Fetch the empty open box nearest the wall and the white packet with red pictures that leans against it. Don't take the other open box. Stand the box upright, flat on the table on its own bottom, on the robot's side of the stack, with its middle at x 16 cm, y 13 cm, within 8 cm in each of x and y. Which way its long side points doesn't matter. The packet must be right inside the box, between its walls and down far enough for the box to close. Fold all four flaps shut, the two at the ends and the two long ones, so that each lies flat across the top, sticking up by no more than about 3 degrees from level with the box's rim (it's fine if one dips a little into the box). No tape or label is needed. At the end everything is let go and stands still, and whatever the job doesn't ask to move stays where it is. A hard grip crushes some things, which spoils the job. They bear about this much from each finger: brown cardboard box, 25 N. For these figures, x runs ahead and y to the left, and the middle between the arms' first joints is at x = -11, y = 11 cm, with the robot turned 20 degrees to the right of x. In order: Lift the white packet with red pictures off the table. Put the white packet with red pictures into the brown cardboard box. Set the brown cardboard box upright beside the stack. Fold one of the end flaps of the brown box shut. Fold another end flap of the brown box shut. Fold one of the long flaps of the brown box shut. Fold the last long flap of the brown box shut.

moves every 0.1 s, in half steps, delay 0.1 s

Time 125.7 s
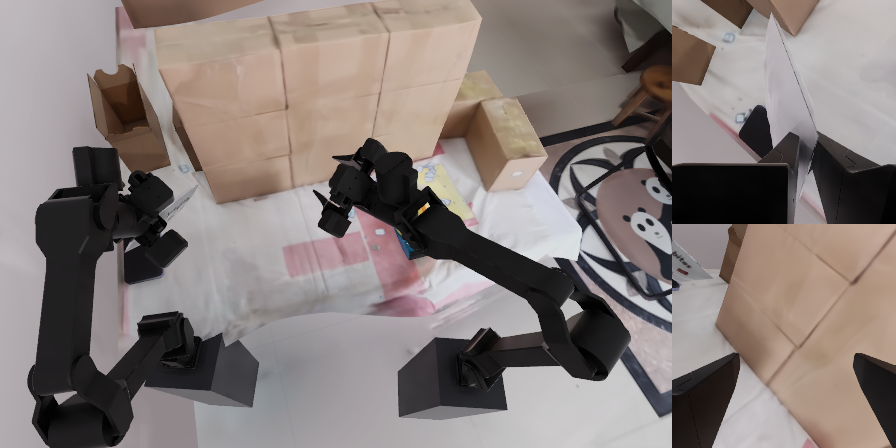C560 R495643361429531564547453575070 L416654341493587549568540439005

R427538431514470495495 L542496501488568516495
R433538426514470495493 L547504510493570512495
R437540424512470494500 L551506515498570509495
R448540429511474496500 L550508517502562504495
R457536433509476494500 L544510518503556502495
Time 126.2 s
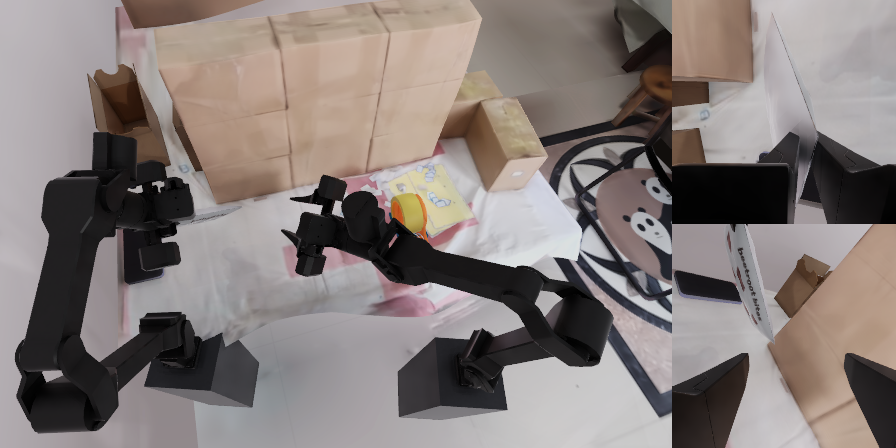C560 R478653343416528547524443578060 L427654342511590541517539410005

R474526454507484498500 L532508514504540501495
R484518471504490498500 L521506508504524501495
R494508488 L510502503503510500495
R498502496 L504500501
hold
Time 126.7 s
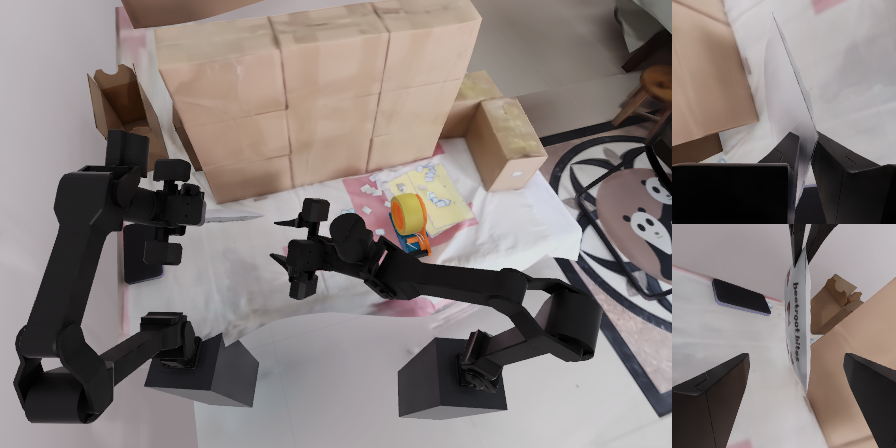C560 R473657334412528539515439578060 L433656344521589540495542409005

hold
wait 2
R487502510500498497500
R475506521498496496500
R450510540495492494488
R431516553493490490488
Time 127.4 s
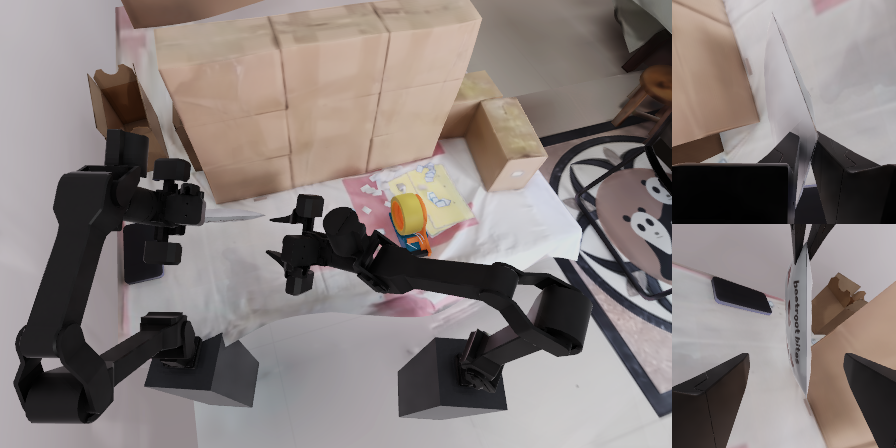C560 R469658337412530537512440579055 L433656344521589540494542409005

R421518556494490491488
R418522554495490494495
R429524542496494495486
R441520529
R460516517498498499494
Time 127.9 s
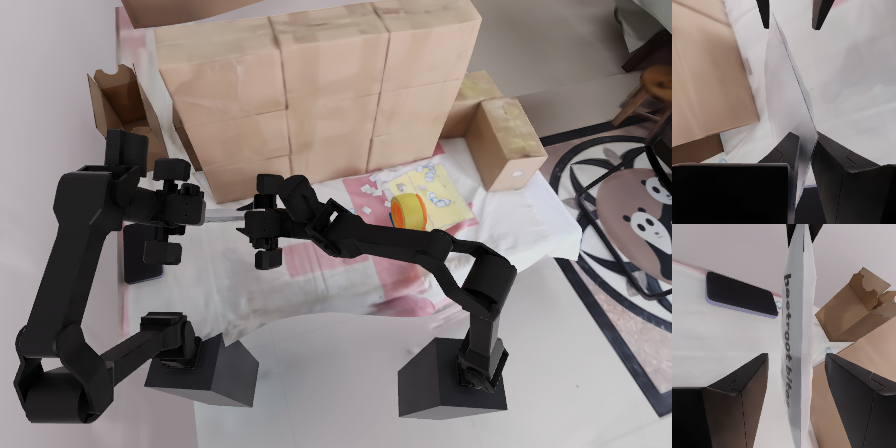C560 R451664350412537529503443582030 L433656344521589540494542409005

R470512510498498499506
R481508509
R486506505
R494504501500500500469
R500502500500500500469
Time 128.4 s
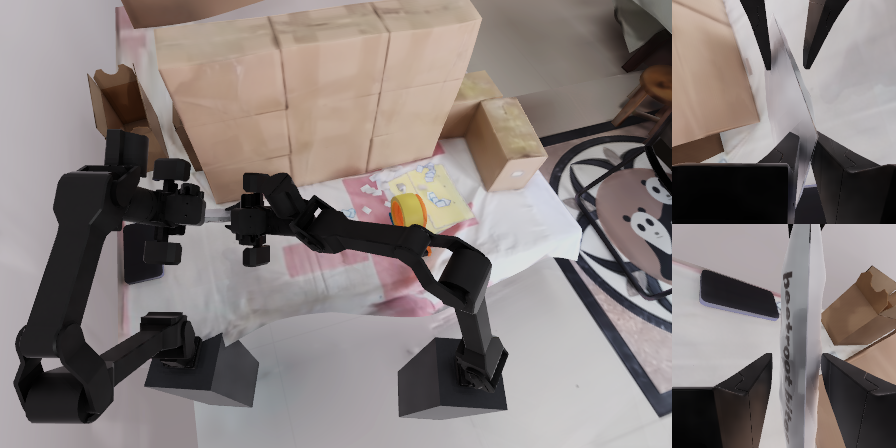C560 R445667352412538528501443582023 L433656344521589540494542409005

R502500501500500500484
R502502501500500500495
hold
hold
hold
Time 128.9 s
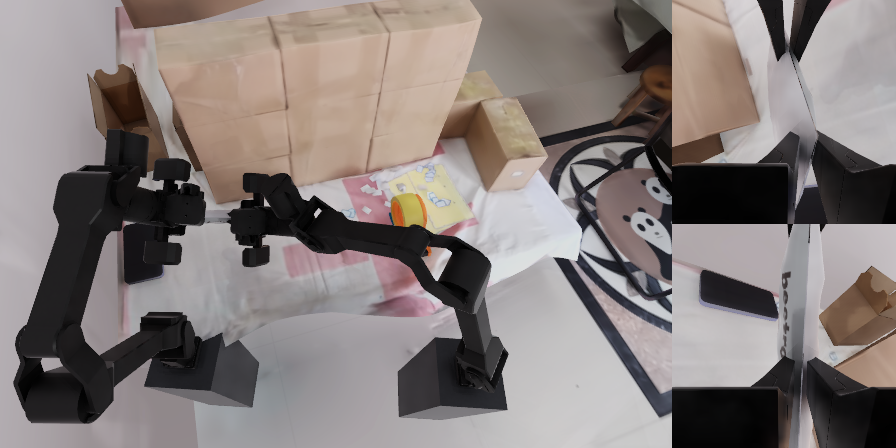C560 R445667352412538528501443582004 L433656344521589540494542409005

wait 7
L500500500500500500527
L500500500500500500527
L500500500500500500523
R499496502
hold
hold
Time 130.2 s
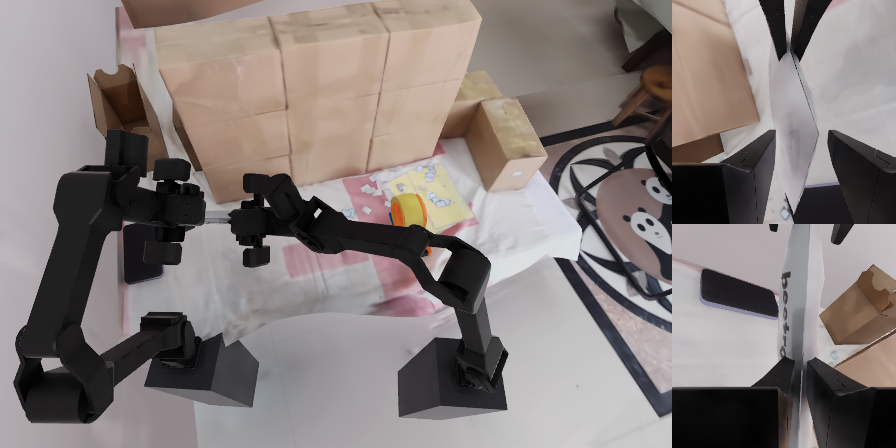C560 R445667352412538528501443582004 L433656344521589540494542409032

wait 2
R512488494498500499496 L486492509499498502500
R527478490497500498496 L474482518500496503500
R562462514488512496496 L449474552504490505505
R590450537480522493496 L431470580505484506505
R609444558475532494496 L418476601507478510509
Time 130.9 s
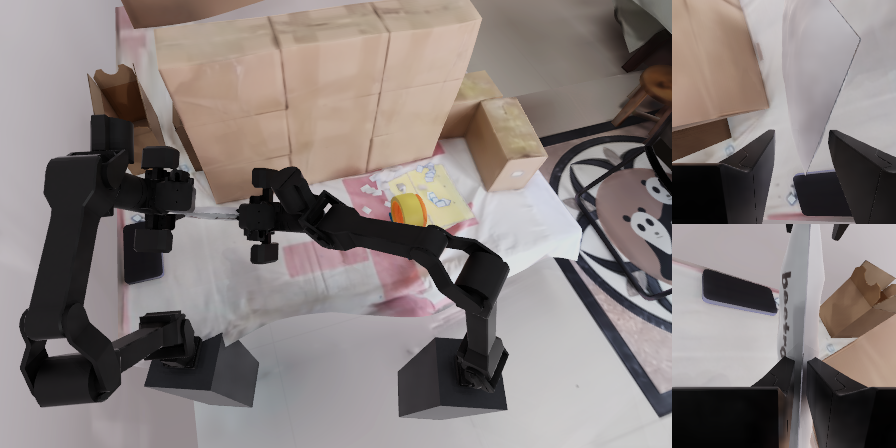C560 R453661353414542530504447585004 L426652351517589542498543410035

R614446562476534495496 L418482604507476510506
R618448560476538495496 L415492609507474510511
R621450555478540496496 L413498607510474510507
R624452547477540498496 L414506606510474510512
R629452541476542499496 L413510605510472510507
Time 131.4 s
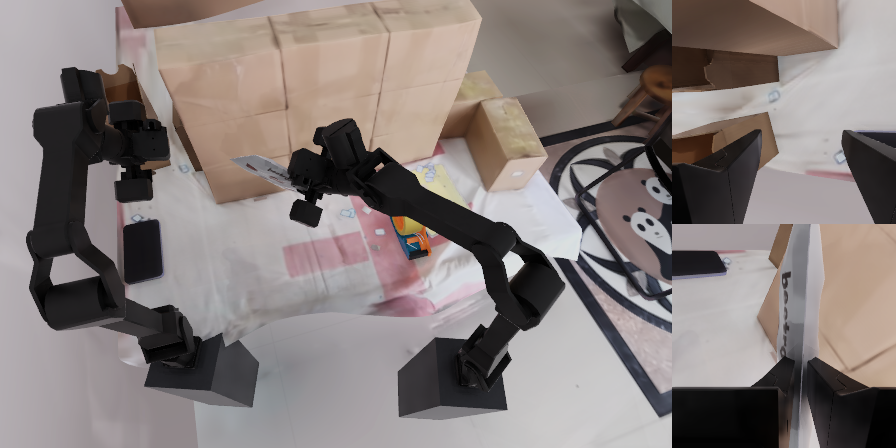C560 R483648368428553546530464588004 L405650378500587550512549414051

R630454529477542501496 L409518602510470510506
R632454520477544501496 L408524601510470510500
R633458509479544502496 L419524589510474507500
R636458498479546502496 L427524578510478507500
R635462485479546502496 L451518553506484505500
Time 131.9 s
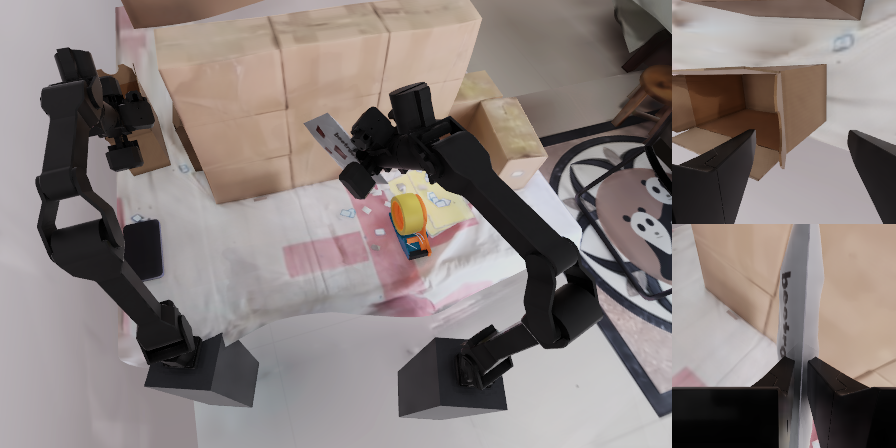C560 R516636373448563558562481576004 L383656402480582554528557423057

R635462475478548503496 L468512533505490504500
R630464462479548505496 L485504514504496501500
R630466452481550506496 L496500505
R612472446484544505496
R596476444485540504496
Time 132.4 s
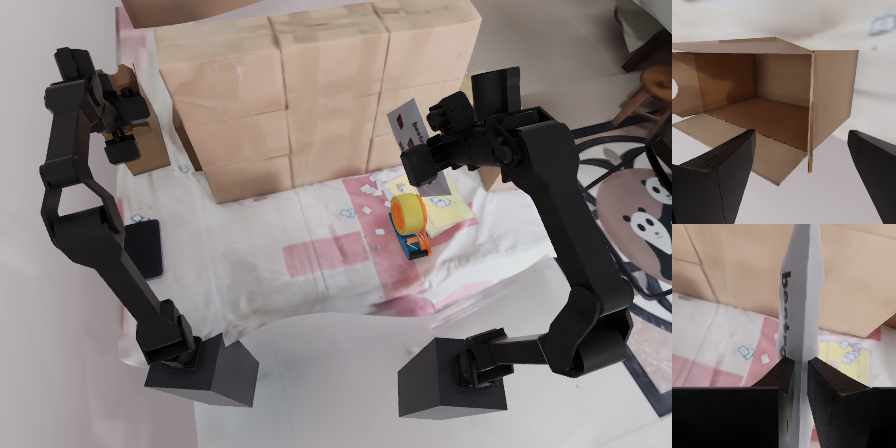C560 R549626365471572563588494546004 L377659408475580555531560427057

R563484459490528503496
R540490473493518502496
R517496487496508502496
R506498495
hold
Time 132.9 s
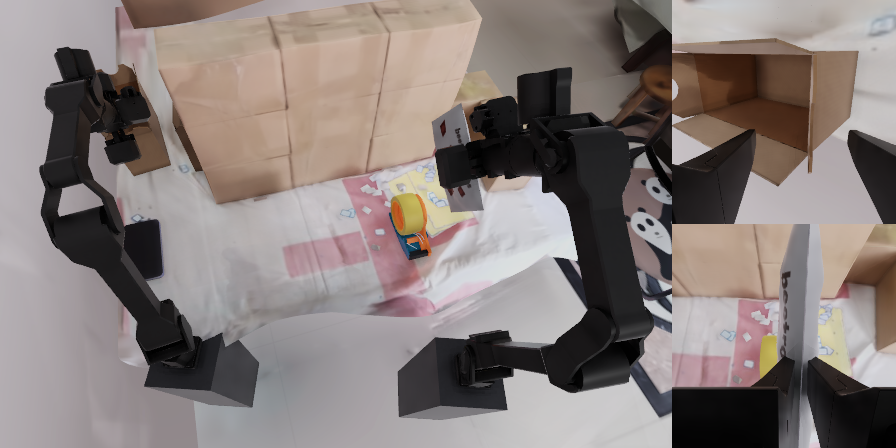C560 R561623357482576562595499530004 L377659408475580555531560427057

hold
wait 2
L498512503494498498500
L498524506488500496500
L497548510479500492495
L494566515472500487495
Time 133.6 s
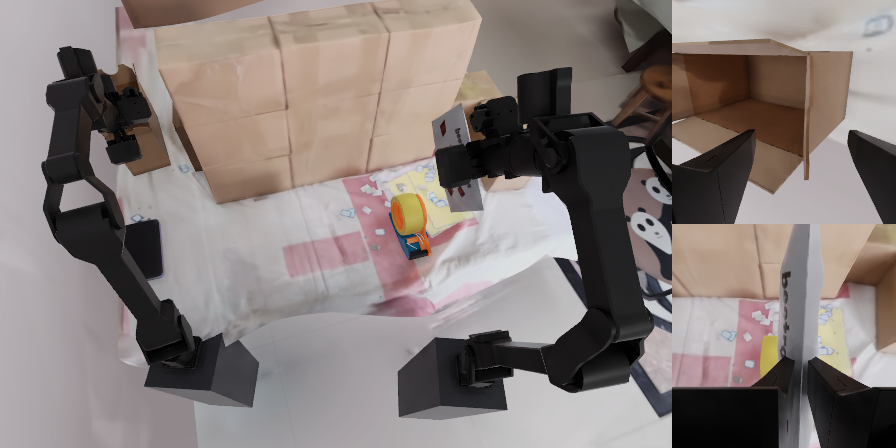C560 R561623357482576562596499530004 L377662409477583551533556424056

L493568517474500488494
L493564517477500491500
L495548514483500493500
L497536510488500493500
L497522508494500495500
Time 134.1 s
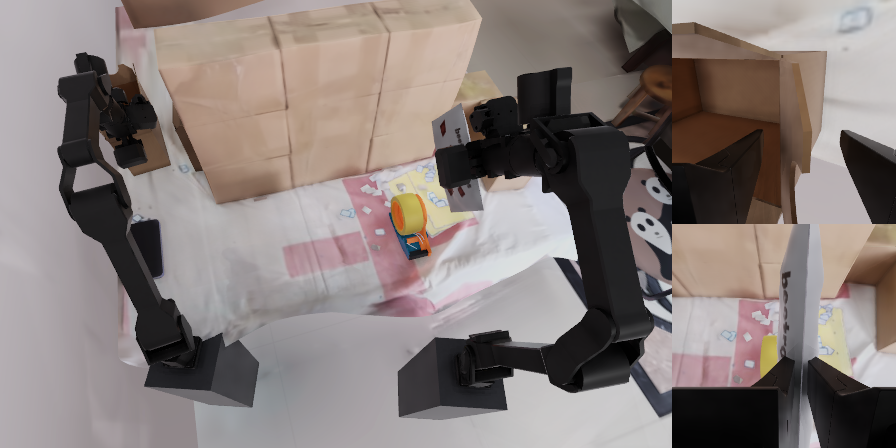C560 R561623357482576562596499530004 L376677412484593533537537415048

L498514506
L498506506498500499480
L497502508498500499480
L497500508500500500476
L497502508
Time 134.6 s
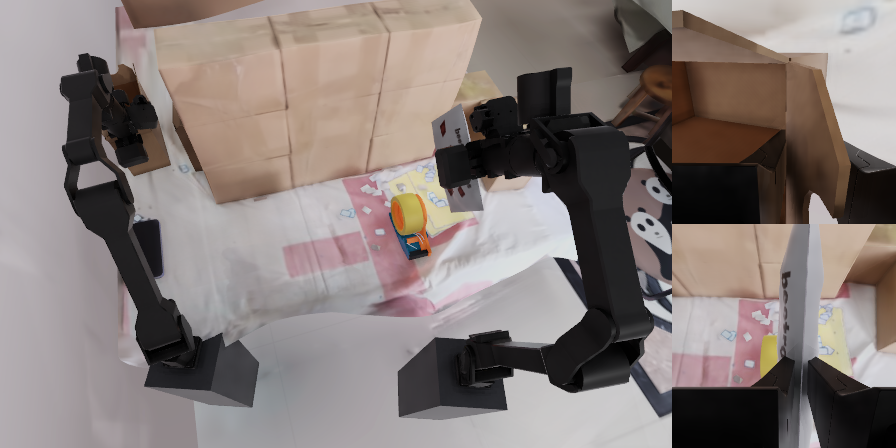C560 R561623357482576562596499530004 L375679414486594531538534414020

L498500506500500500486
L496500505
L500500503500500500494
hold
hold
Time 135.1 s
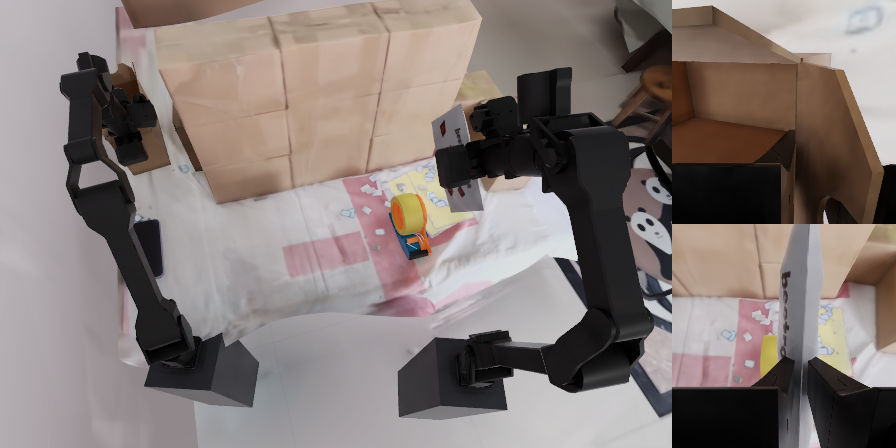C560 R561623357482576562596499530004 L374679415486594531538534414007

hold
hold
L500500500499500502493
L500500500499500502493
L499500502500500500494
hold
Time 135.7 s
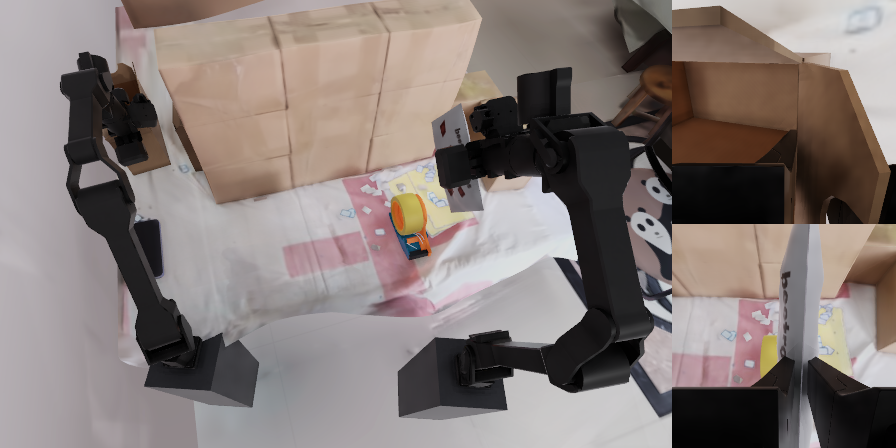C560 R561623357482576562596499530004 L375679415486594531538534414006

hold
hold
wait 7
L505500494
L508502486497500498494
L515502469489498494494
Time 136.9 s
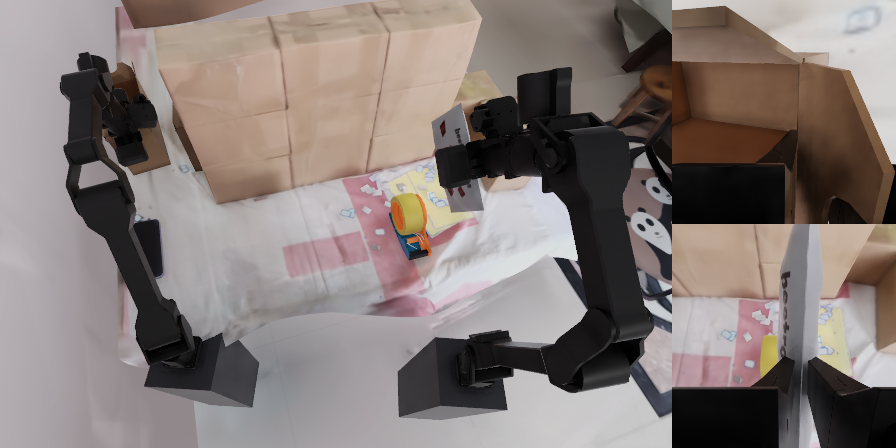C560 R561623357482576562596499530004 L375679414486594531538534414006

L521500455485496494494
L530482443482496491500
L536462432480494490500
L547462413475492487500
L554474400471492486500
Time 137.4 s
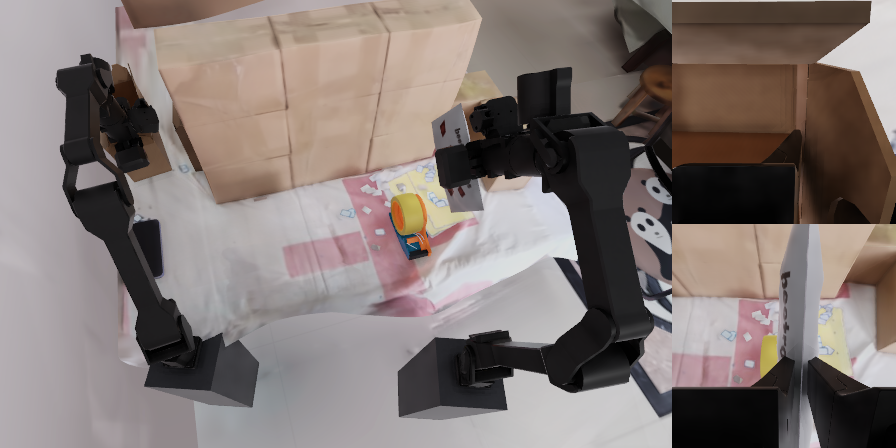C560 R561623357482576562596499530004 L382676401492598515543517411002

L560488395480490490498
L565498392492490494498
L568500394500488497498
L570500395501486498498
L573500398501486498498
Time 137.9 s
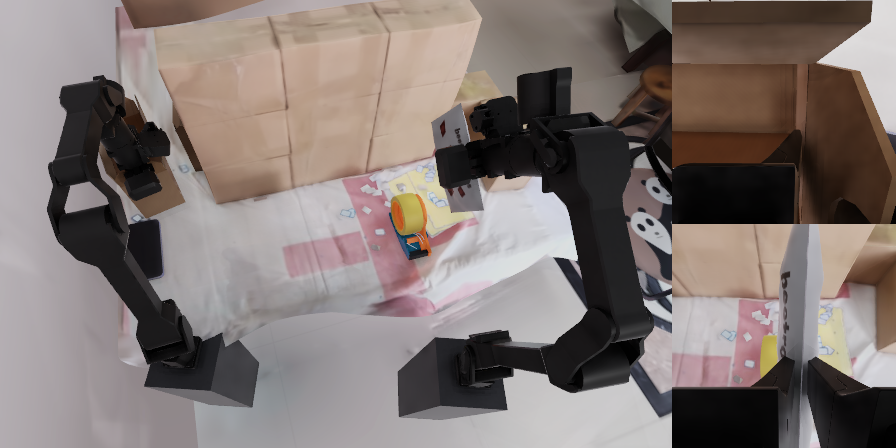C560 R561623357482576562596499530004 L397673374497600503551504414002

L575502399500486500498
L580502402500484500498
L585500406501482498498
L593500412502480497498
L595500416501480498498
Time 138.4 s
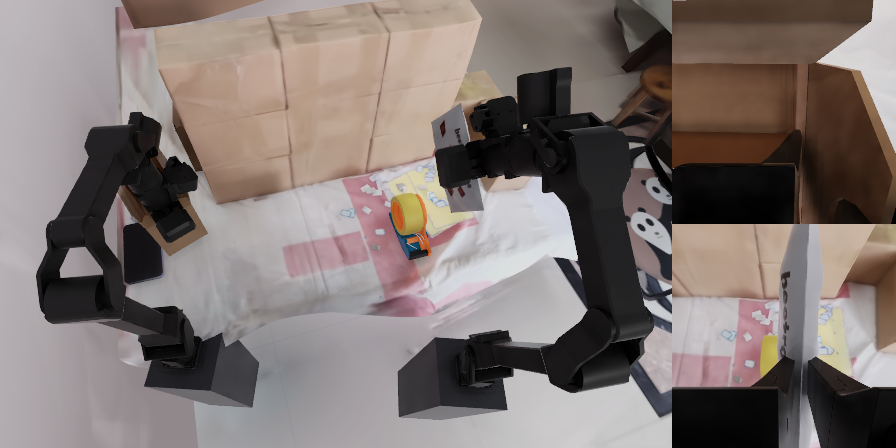C560 R561623357482576562596499530004 L417673350497600503563505422002

L603500425500482497498
L607500430500486497498
L612500439500490497498
L616500447500492497498
L621498460500498497498
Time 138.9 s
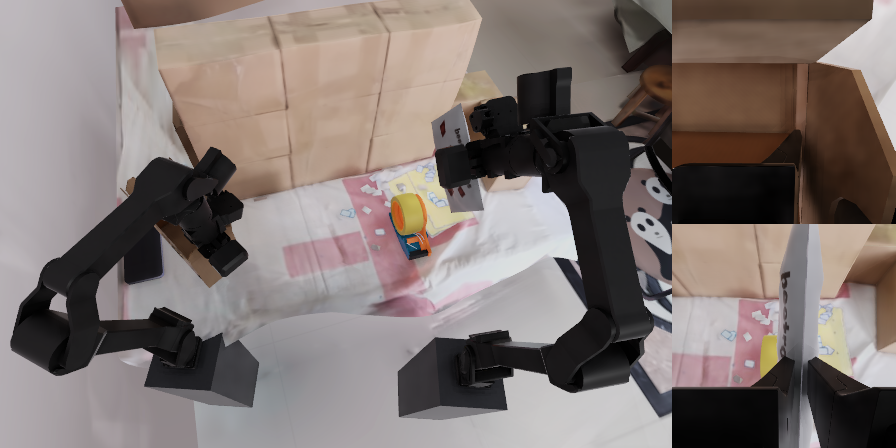C560 R561623357482576562596499530004 L444673332496600503572504431002

L623498472500502497498
L626498481500508497498
L625498486498508499498
L626496488500510500498
L626496491500512500498
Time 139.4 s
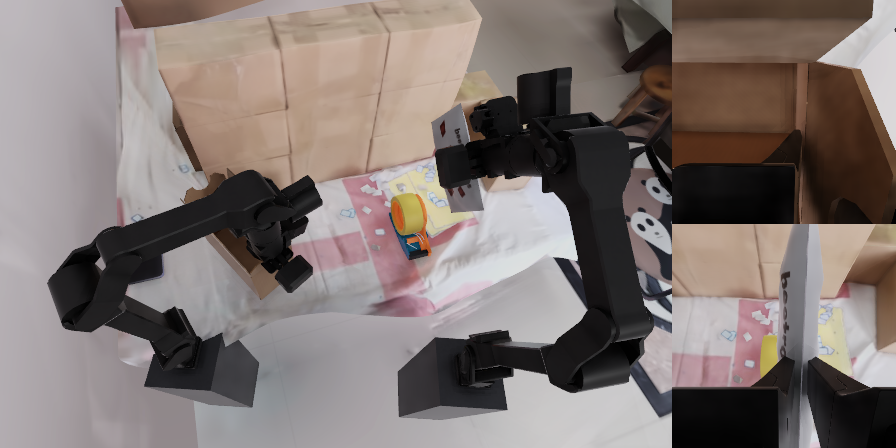C560 R561623357482576562596499530004 L475673326497600502569504428002

L626500494500514500498
L624504497501514498498
L598514495500510500498
L571522498500508500498
L540524500
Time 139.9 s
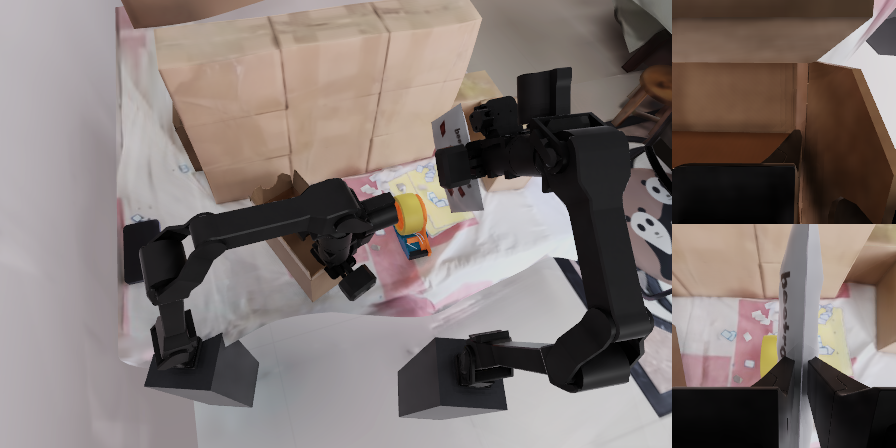C560 R561623357482576562596499530004 L503676325496600503561505421002

L523520502
L509514502
L503510500
hold
hold
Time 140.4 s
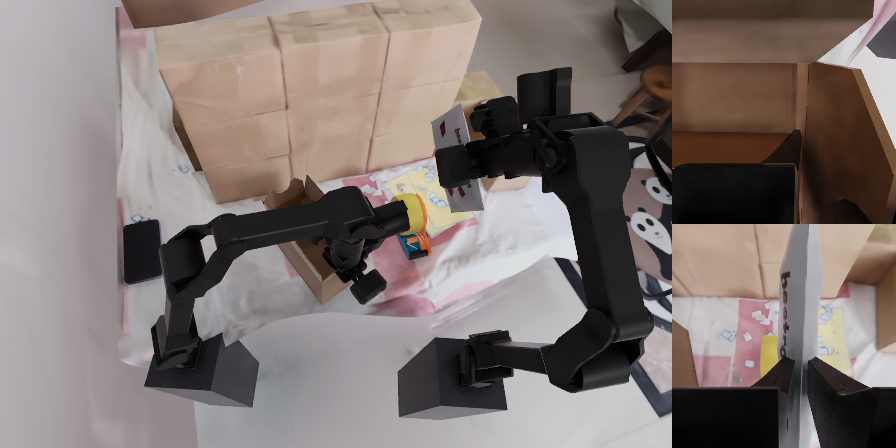C560 R561623357482576562596499530004 L507680325496600503560505420002

hold
hold
L500498500500502500532
L500498500500502500532
L500498500498500499526
L500500500500500500505
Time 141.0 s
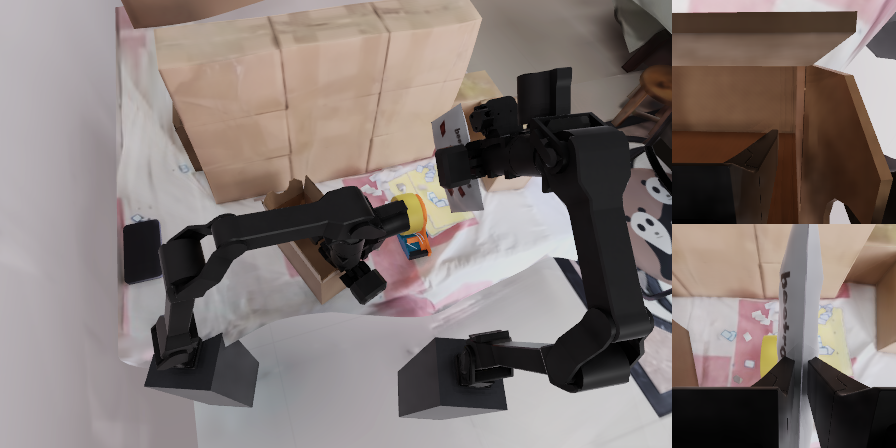C560 R561623357482576562596499530004 L507680325496600503560505420032

hold
hold
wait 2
L501484498503500492500
L501470498506500485500
L500428497507496480500
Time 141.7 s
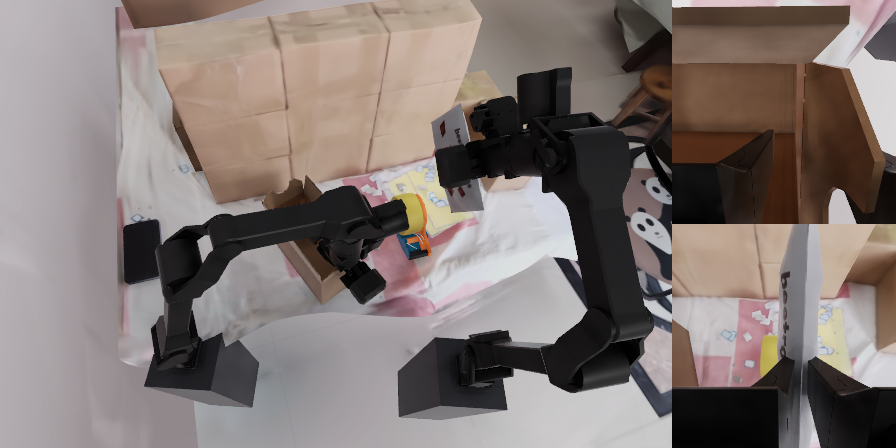C560 R561623357482576562596499530004 L507678325499600504560504420034

L495394496506494482500
L480372500504484478500
L464370505503476475500
R484500495500494500496 L433396520500458473500
R467496488500490500496 L407422531499448472500
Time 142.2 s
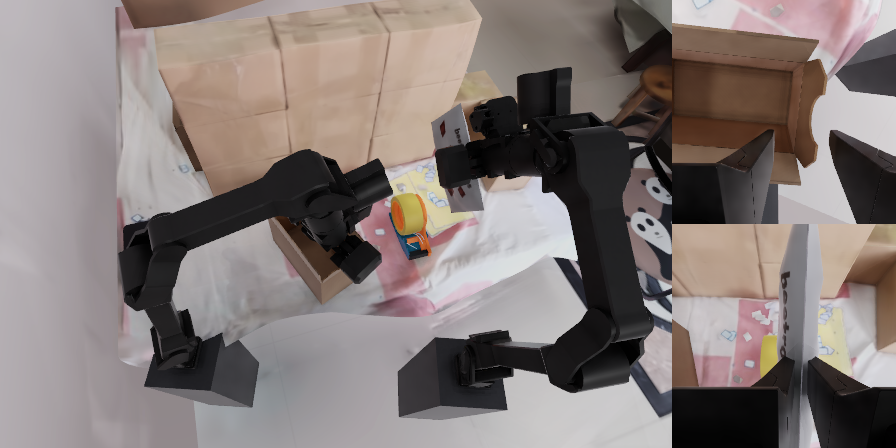C560 R560623357481576562595499530004 L503651326517598510570495429034

R432490474501478498496 L391464536491438478495
R403486466500470500496 L388490537489434482495
R386486463500464500496 L388512537486434485495
R381490466500464500496 L388520537488434486500
R377492471500464500496 L391526536488434486495
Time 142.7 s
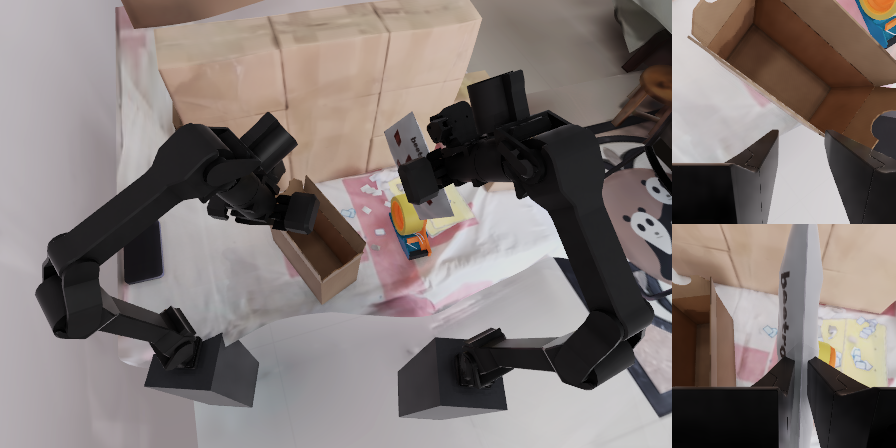C560 R539620350467576556586499551004 L476645335526595516595478477027

R376494473498466499496 L389530535487432483500
R375496477498466499496 L392534535489434482495
R375498480498466499496 L392534535490434483500
R388500487500470500496 L406532530493440482500
R398502489500472500496 L417530525497448483500
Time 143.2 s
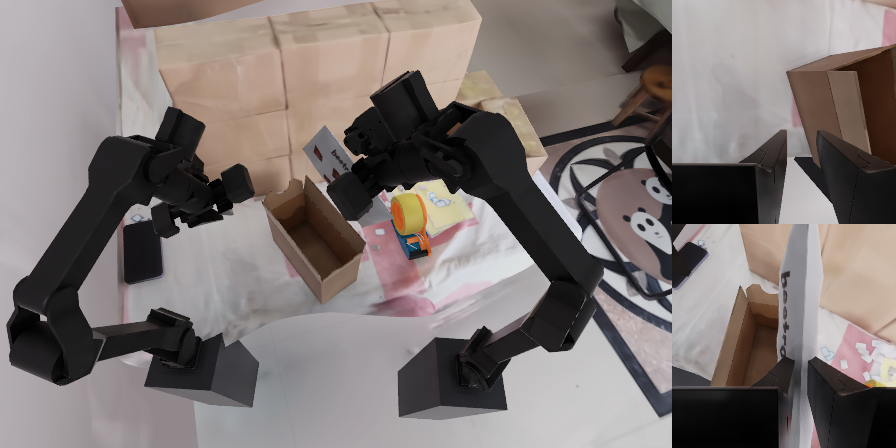C560 R508620344453577543567499574004 L448652344528593523587465534018

R432500494500482500496 L444522518500464487500
R456500495500488500496 L464514511500478493500
R483500500 L485506504500492497500
R494498501 L494502501
hold
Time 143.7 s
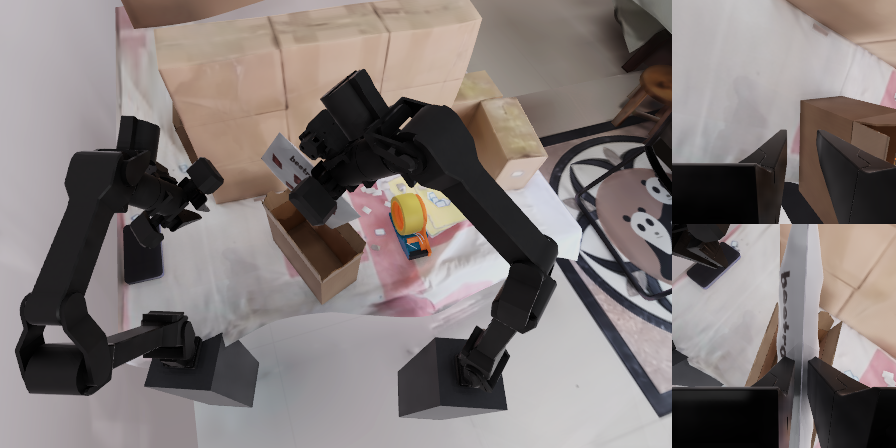C560 R494620343448577537557499582004 L438656347529591529574459554018

hold
hold
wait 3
R500512500498500496496
R497524500496500495496
R492552504489500484496
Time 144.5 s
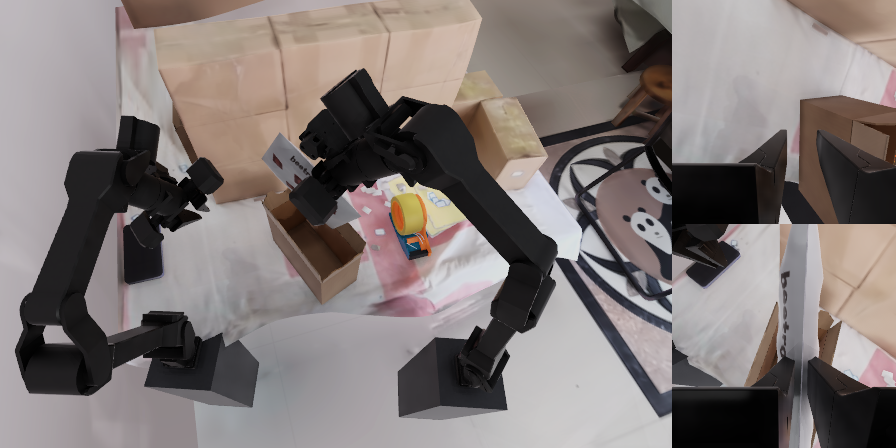C560 R495621343449578536557499582004 L438656347529591529574459554018

R490574507485500476496
R490584507482500474496
R491588506480502473496
R492588504482502474496
R492588504485500476496
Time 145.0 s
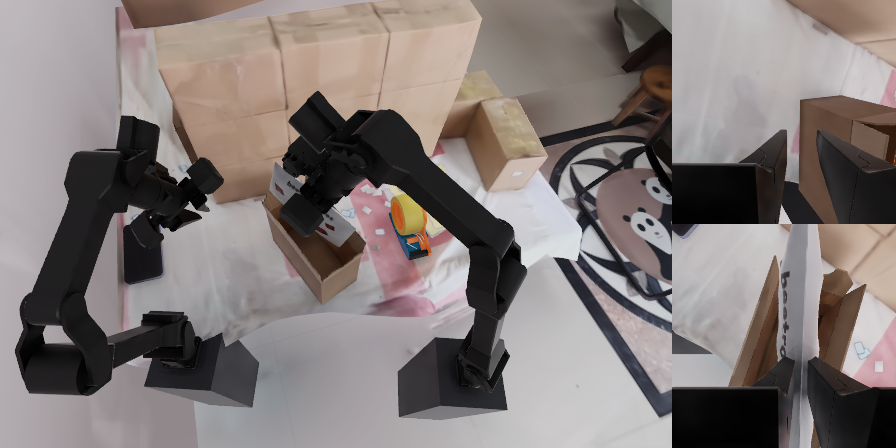C560 R492640344466591525557499582004 L438656347529591529574459554018

R492588507485500479496
R490590510484500478496
R488588509485500479496
R490586507487500483496
R495578504493500490496
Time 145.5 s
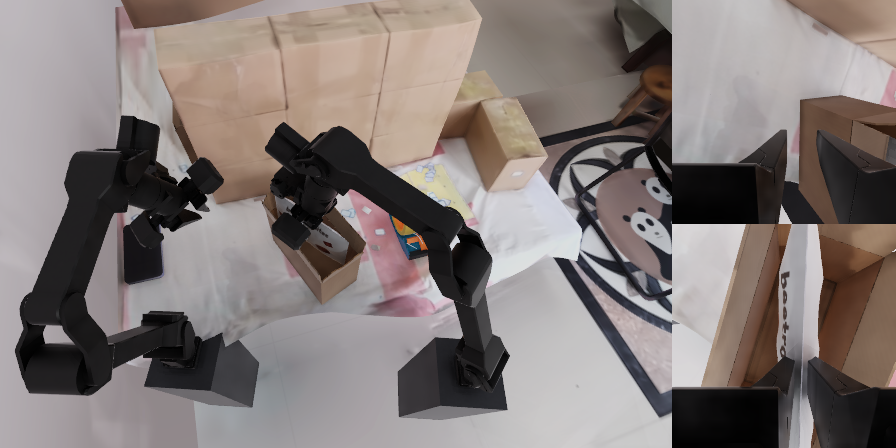C560 R490662346483598513557499582004 L438656347529591529574459554018

R498570503
R497552500
R499536502
R500520500
R501514498
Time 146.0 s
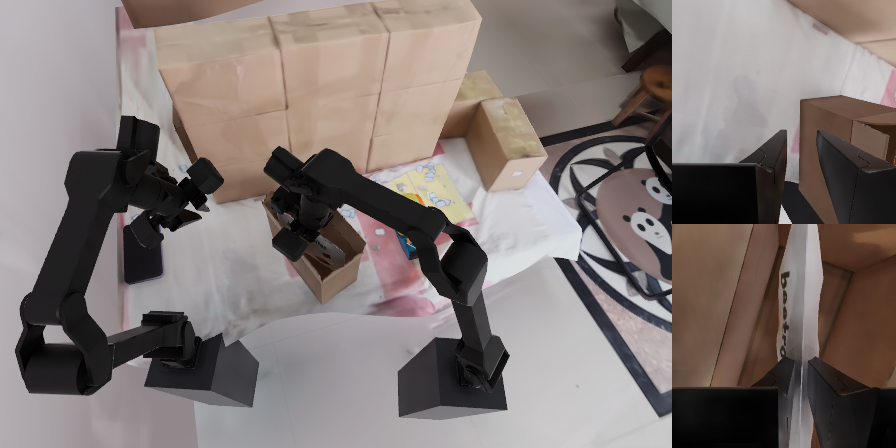C560 R489676347486598511557499582004 L438656347529591529574459554018

R501506498
hold
hold
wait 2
R502500501498500499516
R500502500498500499516
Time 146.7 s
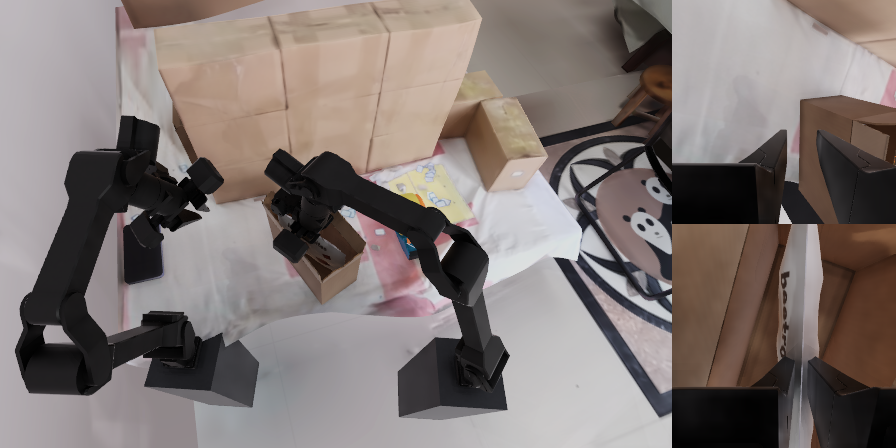C560 R489677346486598511557499582004 L438656347529591529574459554018

R500500500500500500514
hold
hold
hold
hold
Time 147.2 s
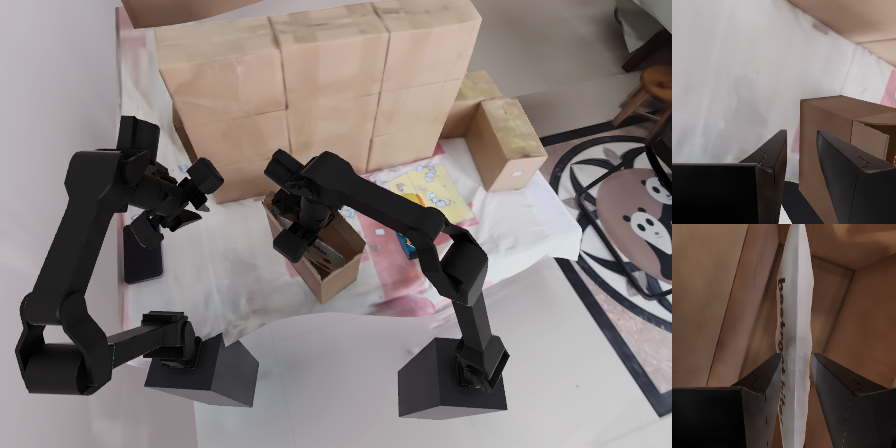C560 R489677346486599511557499582019 L438656347529591529574459554018

hold
R501480498502506501500
R502460497504510505500
R512424487508520509500
R521400478510526513500
R537402463510528513500
R548418451510526513500
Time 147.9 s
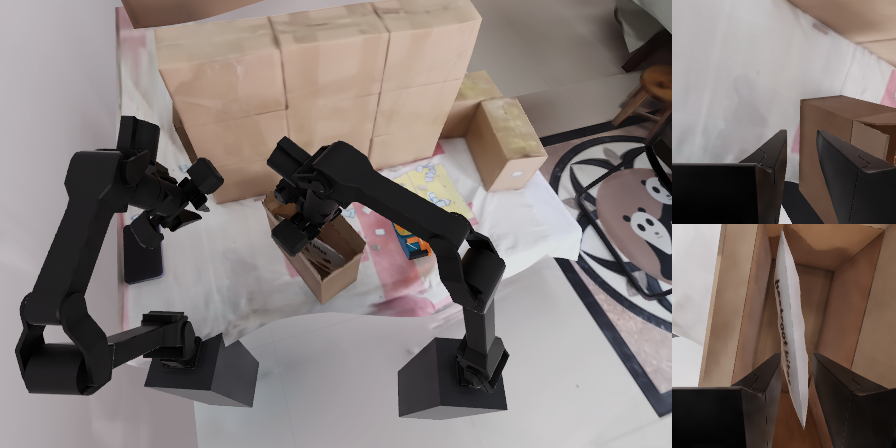C560 R492661343482597518568499573019 L438656347529591529574459554018

R564454433508520509495 L512504514496500505500
R574476423505514506495 L525510526491500508500
R579504419505510504491 L551522552484498515492
R578518421505510504500 L568532570479498522492
R557538443503508502488 L582534578478500523492
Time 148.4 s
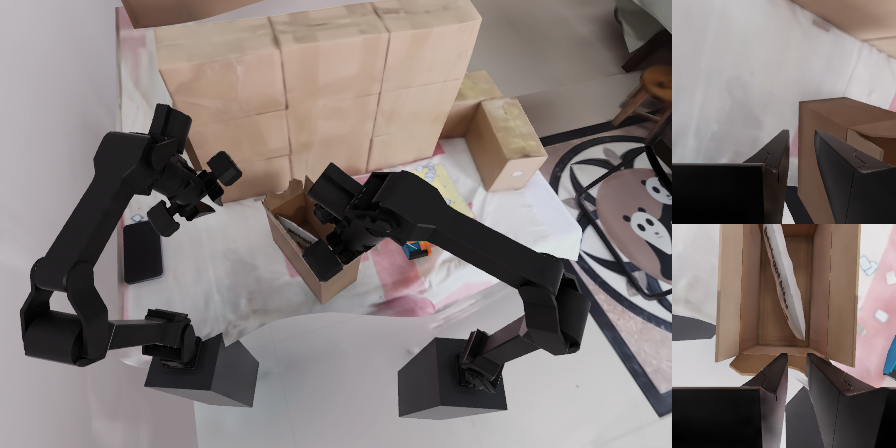C560 R509652326479594527578499563006 L445660354522595521577470556010

R537548463 L582530578479500522500
R514558488 L582524561484500515490
R499562504 L578518545487500510500
R478540533 L564510510492500507500
R464520553 L553506482
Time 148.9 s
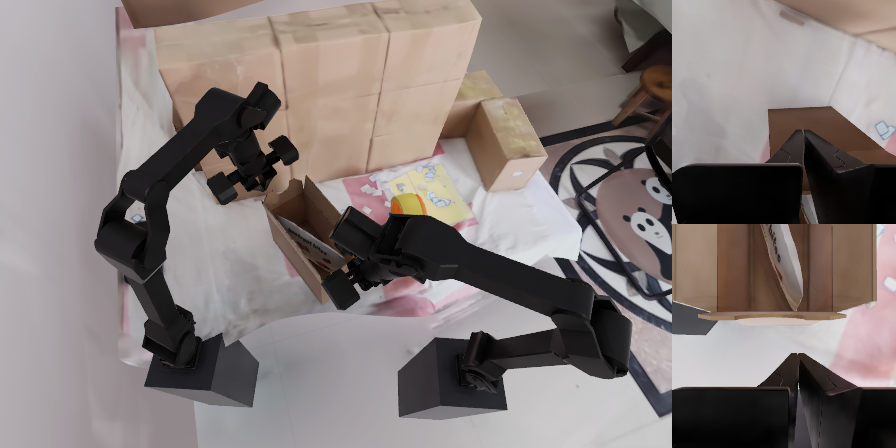C560 R515664321479593529580499560000 L465666369507600507581490558000

R455504561 L547506457
R455504561 L545508446
R465518544 L533520459
R477532528 L522534474498500499500
R488538513 L510536487
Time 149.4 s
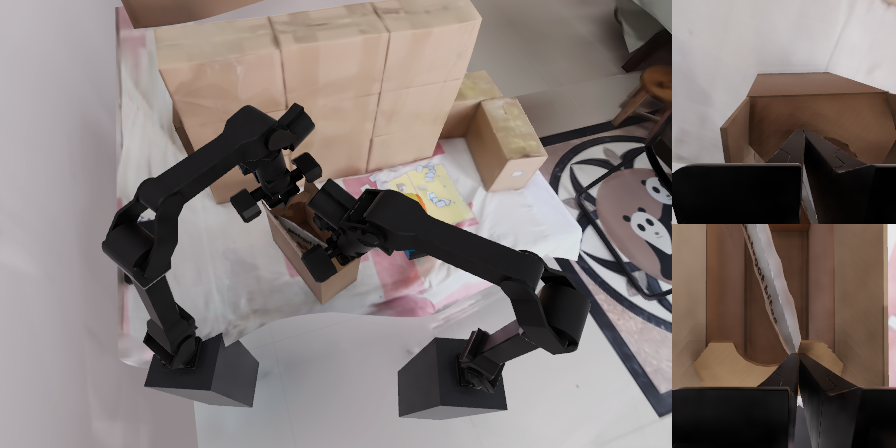C560 R506668334479593529580499560000 L475670359506600506581492559000

R495532506 L505530494
R498522503 L503520500
R500514500 L500514500
R500510500 L498508499
R500508500 L500508500
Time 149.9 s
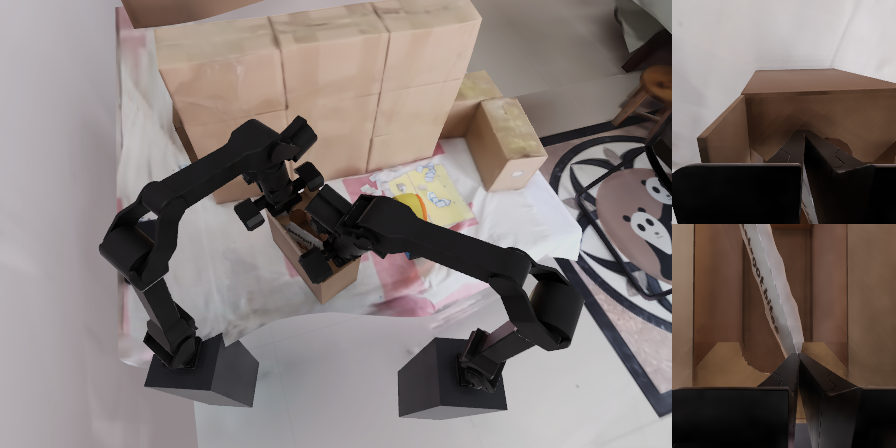C560 R504673335478593530580499560000 L476674358506600507581491558000

R501508498 L500506500
R501508498 L498508499
R503508500 L500506500
R503506500 L500506500
R500508500 L500506500
R500508500 L500506500
R501506498 L500506500
R501490498 L500488497501498498500
R501470498 L500470497504498498500
R506434505 L494434495510500493500
R516406509 L486404489513500490500
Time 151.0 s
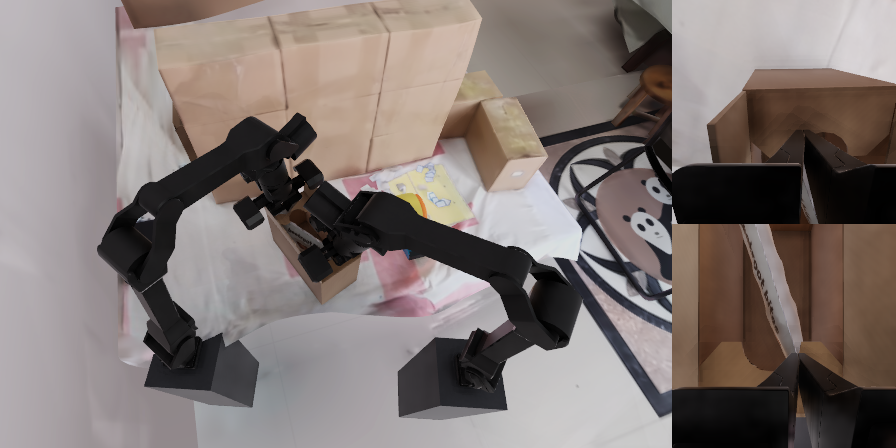C560 R504669335479593529580499560000 L476671358507599508580489559000

R530416520 L471414481512500491500
R538440526 L461438471508500493500
R553474539 L444474461
R564492548 L436496452
R556520539 L445524460
